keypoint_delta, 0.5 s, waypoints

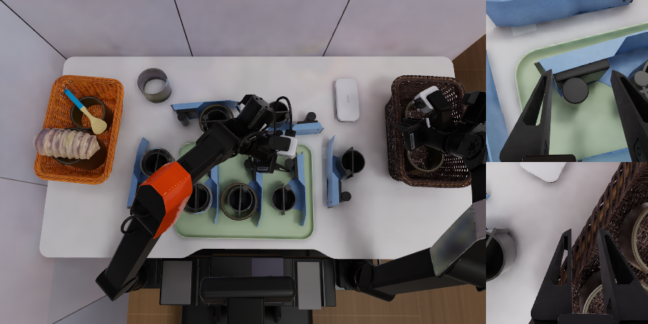R 388 709 241, -26 81 53, 89 -1 46, 18. L 115 750 154, 76 62 -20, -25 -1 -97, 44. Camera 847, -1 98 20, 100 1 0

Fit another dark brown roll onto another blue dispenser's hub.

R544504527504501504514500503 L500500500499500496501500504
